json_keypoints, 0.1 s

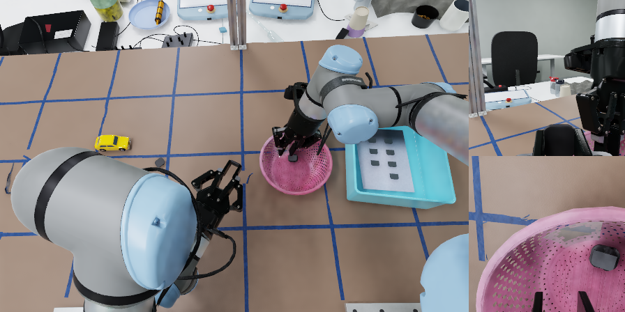R 511 -130 87, -16 25 -96, 4 -97 -26, 30. L 423 18 187, 87 -50 -1, -50 -87 0, 25. Camera 167 -10 806, 42 4 -91, -2 -100 -5
{"right": {"points": [530.5, -159.3, 202.1, 510.3, -105.5, 93.8, 512.1, -153.8, 81.0]}, "left": {"points": [318.4, 77.4, 188.8, 411.4, -1.7, 187.3, 433.7, 37.4, 187.5]}}

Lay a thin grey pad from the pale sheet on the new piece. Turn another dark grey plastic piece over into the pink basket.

{"right": {"points": [538.5, -160.0, 204.6, 500.1, -86.8, 113.3, 506.4, -135.9, 88.2]}, "left": {"points": [318.0, 66.7, 189.2, 417.2, -1.5, 188.1, 427.1, 15.8, 188.1]}}
